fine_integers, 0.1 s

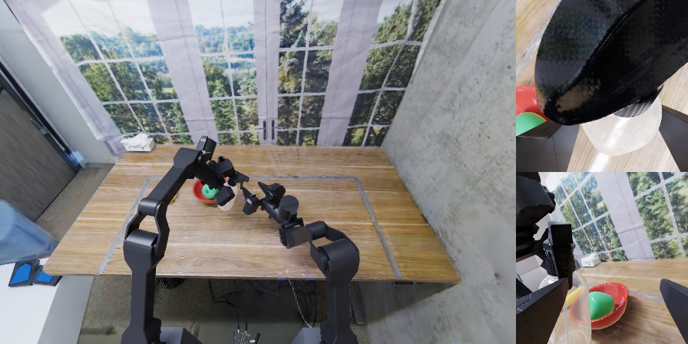R 477 -22 174, 76 65 8, 63 -70 -34, 78. L 471 71 164, 23 -44 -87, -89 -46 0, 57. Camera -64 -42 797, 71 0 -71, 0 -100 0
47669,-2222,17370,-17088,-3154,-16300,7793,47126,7076,16351,23943,-14586,6398,5676

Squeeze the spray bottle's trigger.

48210,-1115,17490,-17132,-3072,-16354,7772,47057,7046,16336,23987,-14530,6375,1572
